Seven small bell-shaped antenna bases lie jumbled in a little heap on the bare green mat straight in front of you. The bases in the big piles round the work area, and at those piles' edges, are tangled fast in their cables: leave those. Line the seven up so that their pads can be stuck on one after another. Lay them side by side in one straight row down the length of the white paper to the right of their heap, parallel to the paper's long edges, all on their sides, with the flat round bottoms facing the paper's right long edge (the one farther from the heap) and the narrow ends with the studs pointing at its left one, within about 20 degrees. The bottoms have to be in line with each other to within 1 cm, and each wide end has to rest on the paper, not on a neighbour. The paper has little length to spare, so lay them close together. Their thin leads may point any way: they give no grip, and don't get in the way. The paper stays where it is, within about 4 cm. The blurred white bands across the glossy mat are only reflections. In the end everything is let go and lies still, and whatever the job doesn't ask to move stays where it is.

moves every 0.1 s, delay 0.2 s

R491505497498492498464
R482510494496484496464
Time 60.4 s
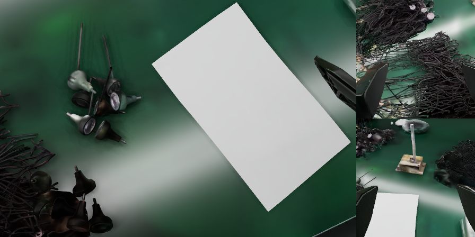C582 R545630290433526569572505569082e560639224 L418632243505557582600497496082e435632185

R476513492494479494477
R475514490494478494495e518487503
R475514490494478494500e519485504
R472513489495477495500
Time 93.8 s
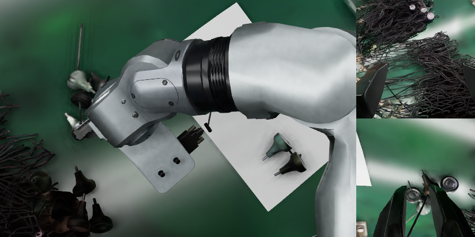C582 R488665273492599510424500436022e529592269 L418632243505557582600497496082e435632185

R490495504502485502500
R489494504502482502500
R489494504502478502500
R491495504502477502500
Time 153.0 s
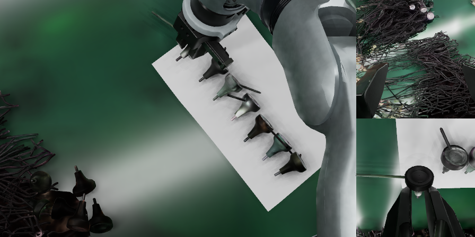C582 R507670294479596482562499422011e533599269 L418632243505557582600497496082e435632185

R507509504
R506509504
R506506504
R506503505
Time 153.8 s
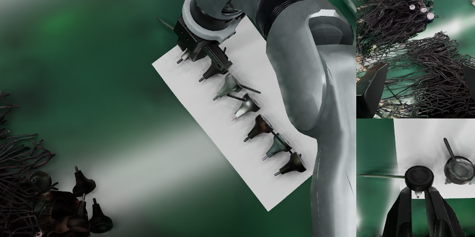C582 R508674294480596482563498422011e532603269 L418632243505557582600497496082e435632185

R506501503
R505501501
R503500501
hold
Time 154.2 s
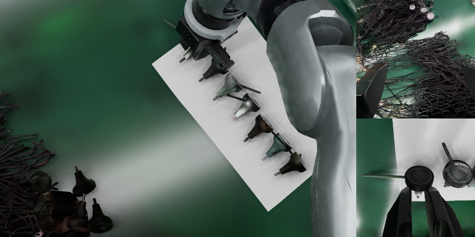C582 R509674294481597483562498422011e532603269 L418632243505557582600497496082e435632185

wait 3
R500500502
R500501503
R500501503500500501514
R498501500500500501510
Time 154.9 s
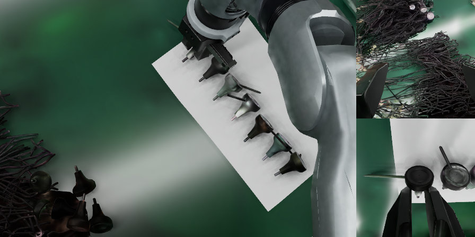C582 R510674295482597483562498422011e532603269 L418632243505557582600497496082e435632185

R498500499500500501507
R498501498
hold
hold
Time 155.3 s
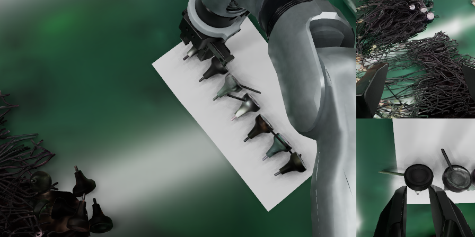C582 R509675295481597483562498421021e532604269 L418632243505557582600497496082e435632185

R500494500
R500488500
R501486499
R502489497
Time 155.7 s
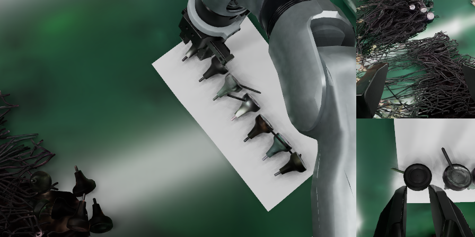C582 R509673296481597484562499421021e533603269 L418632243505557582600497496082e435632185

R517477501497507497500
R531464506496515496500
R532470505495518496500
R522486500495514498500
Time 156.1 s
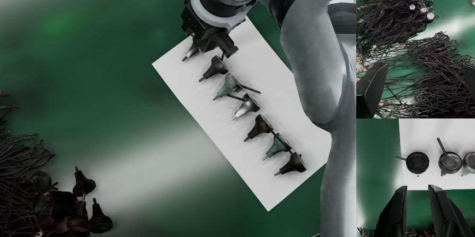C582 R512665297481597485558499418021e535596269 L418632243505557582600497496082e435632185

R516496499496511498500
R513495502497509498500
R509496501498507499500
R507497502498507499500
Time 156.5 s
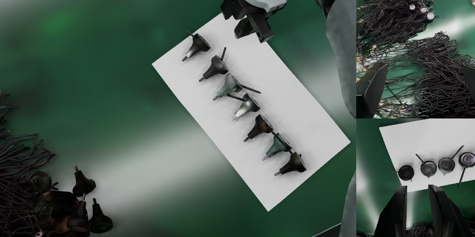C582 R521659298482597484542493410021e540590269 L418632243505557582600497496082e435632185

R508498502498508499500
R507499502498508499500
R508500502498509499500
R508501502498509499500e508503499
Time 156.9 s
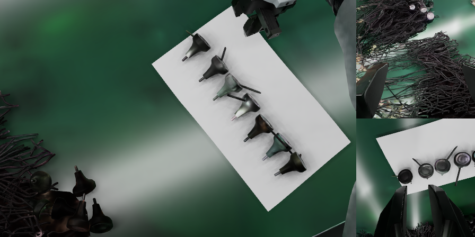C582 R523658299482597483535490407021e541589268 L418632243505557582600497496082e435632185

R507501501498507499500e508503499
R504501501499503499500
hold
hold
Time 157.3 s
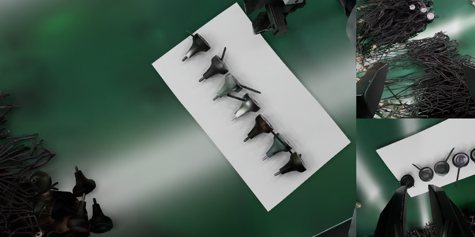C582 R526658300481597483525488404021e543590268 L418632243505557582600497496082e435632185

hold
hold
hold
hold
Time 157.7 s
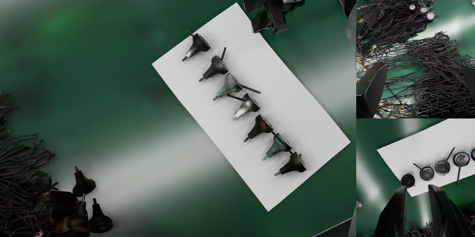C582 R526658300481597483525488404021e543590268 L418632243505557582600497496082e435632185

hold
hold
hold
hold
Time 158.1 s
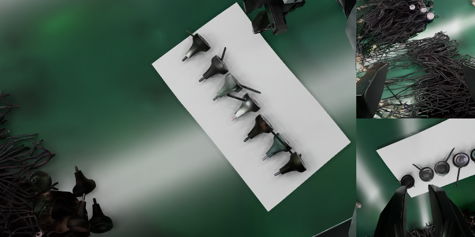C582 R526658300481597483525488404021e543590268 L418632243505557582600497496082e435632185

hold
hold
hold
hold
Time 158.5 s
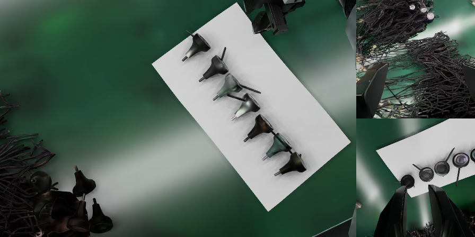C582 R526658300481597483525488404021e543590268 L418632243505557582600497496082e435632185

hold
hold
hold
hold
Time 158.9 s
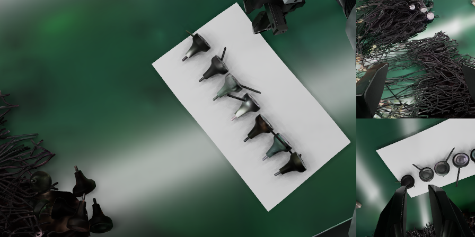C582 R526658300481597483525488404021e543590268 L418632243505557582600497496082e435632185

done
